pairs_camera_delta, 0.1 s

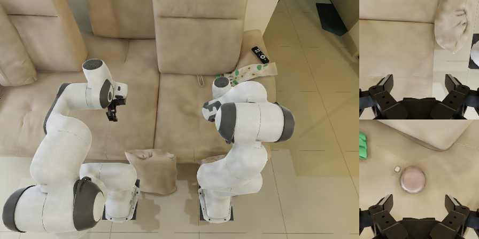R 249 -49 1253, 17 38 91, 39 82 -42, 85. L -311 -37 1021, -1 49 87, 2 87 -49, 85. Camera 1194, 2 -47 -88

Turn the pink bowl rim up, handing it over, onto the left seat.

R: position x=+6 y=-1 z=+29 rotation rx=-0.2 ry=+0.5 rz=-1.5
